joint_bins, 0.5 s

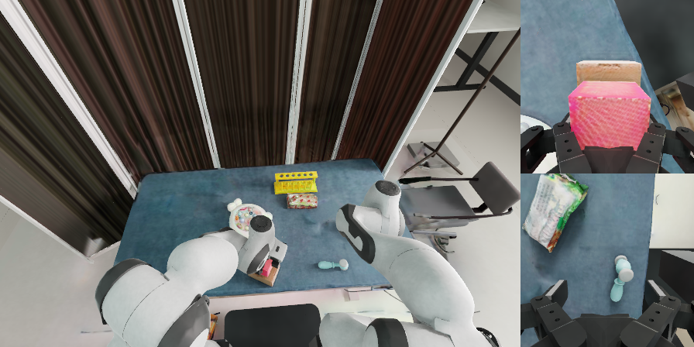R joints -13 -28 -5 -158 -3 130 29, 346 -360 219, 1 0 -100, -100 -2 -1, 85. L joints -28 -7 -9 -158 -2 151 37, 312 16 111, -1 0 -100, -89 45 0, 59. Camera -84 22 1152, 64 -1 -76, -6 -100 -3

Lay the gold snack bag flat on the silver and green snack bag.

137 158 138 141 137 149 145 255 128 128 128 128 128 127 128 255
